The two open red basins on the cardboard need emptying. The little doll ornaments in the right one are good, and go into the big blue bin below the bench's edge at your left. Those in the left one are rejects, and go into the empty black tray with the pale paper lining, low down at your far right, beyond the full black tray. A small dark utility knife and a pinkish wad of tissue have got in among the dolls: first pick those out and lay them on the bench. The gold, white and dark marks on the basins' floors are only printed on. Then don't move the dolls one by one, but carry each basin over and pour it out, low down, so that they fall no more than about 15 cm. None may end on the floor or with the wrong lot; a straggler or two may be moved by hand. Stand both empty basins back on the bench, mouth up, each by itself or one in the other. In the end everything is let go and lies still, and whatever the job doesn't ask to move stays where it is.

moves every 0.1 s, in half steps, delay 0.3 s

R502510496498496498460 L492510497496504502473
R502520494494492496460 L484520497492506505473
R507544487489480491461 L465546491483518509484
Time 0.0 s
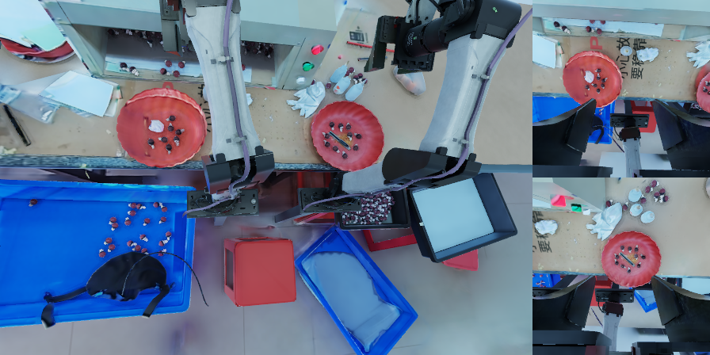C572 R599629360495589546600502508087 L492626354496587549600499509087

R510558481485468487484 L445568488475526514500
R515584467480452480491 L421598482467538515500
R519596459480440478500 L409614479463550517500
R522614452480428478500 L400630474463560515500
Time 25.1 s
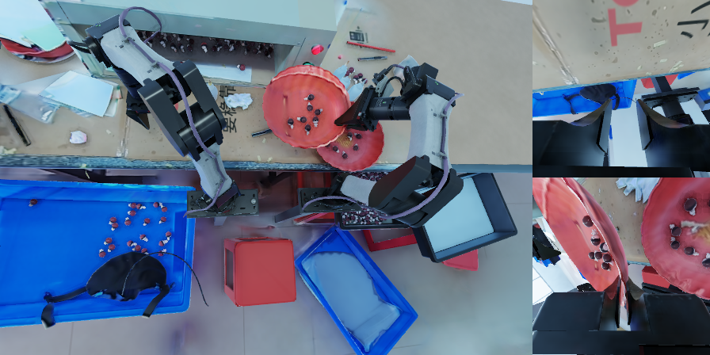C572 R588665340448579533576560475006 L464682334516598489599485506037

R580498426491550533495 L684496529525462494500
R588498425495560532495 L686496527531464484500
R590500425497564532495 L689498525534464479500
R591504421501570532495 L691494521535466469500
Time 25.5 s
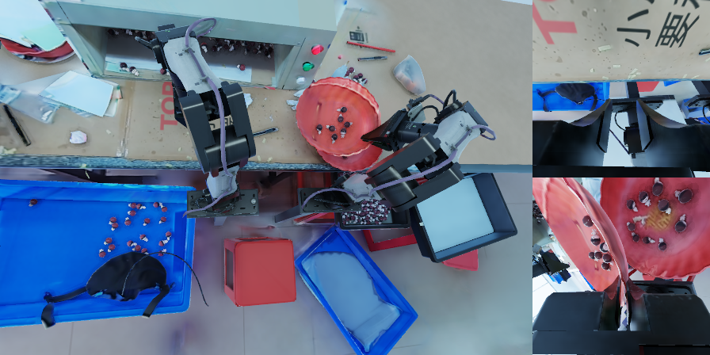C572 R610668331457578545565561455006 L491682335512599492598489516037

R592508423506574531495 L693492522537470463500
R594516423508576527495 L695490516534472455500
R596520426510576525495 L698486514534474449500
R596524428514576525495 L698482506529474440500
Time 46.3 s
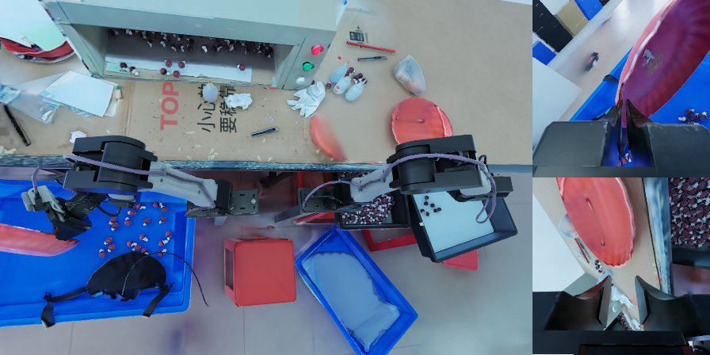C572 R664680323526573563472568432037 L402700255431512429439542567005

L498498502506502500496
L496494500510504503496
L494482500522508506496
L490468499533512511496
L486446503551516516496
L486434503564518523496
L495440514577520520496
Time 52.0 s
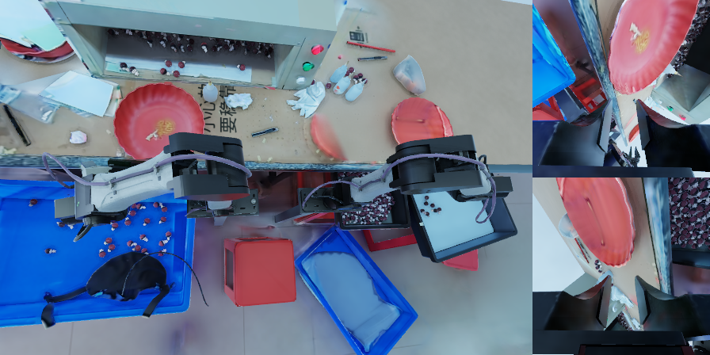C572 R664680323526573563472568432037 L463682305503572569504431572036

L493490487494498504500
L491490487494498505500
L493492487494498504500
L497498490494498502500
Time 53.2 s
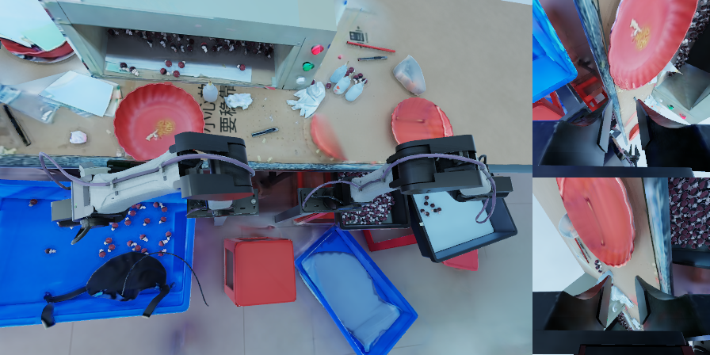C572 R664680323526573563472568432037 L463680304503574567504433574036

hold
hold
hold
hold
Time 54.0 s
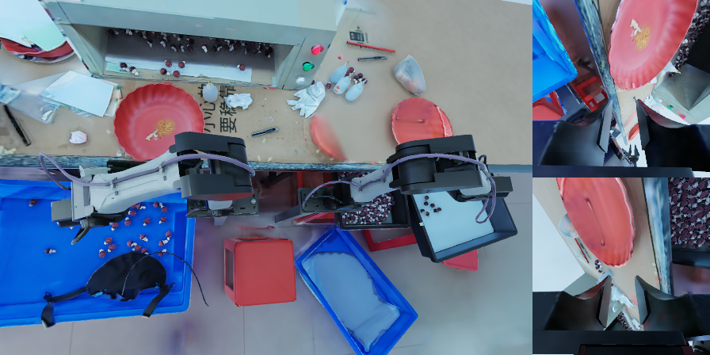C572 R664680323526573563472568432037 L463680304503574567504433574036

done
